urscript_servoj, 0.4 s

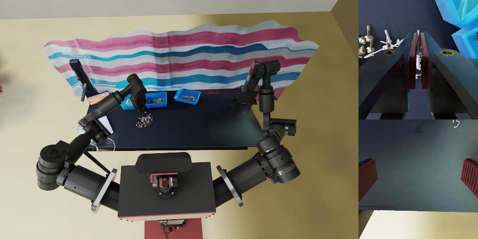R joints -69 60 125 -111 45 143 16, 439 -434 143, -1 0 -100, 1 -100 0, 86. L joints 26 89 -58 -69 -41 108 -123, 506 165 57, 6 1 -100, 88 -48 5, 4. Camera -195 -32 1288, 45 -3 -89, -4 -100 1
servoj([-1.2106, 1.0535, 2.1773, -1.9293, 0.7850, 2.4907, 0.2784]) # right
rq_move(0) # right
servoj([0.4466, 1.5515, -1.0182, -1.2053, -0.7083, 1.8880, -2.1513]) # left
rq_move(244) # left

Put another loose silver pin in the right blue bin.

servoj([0.3157, 1.6461, -0.8402, -1.1212, -0.6440, 1.7259, -1.8985]) # left
rq_move(255) # left
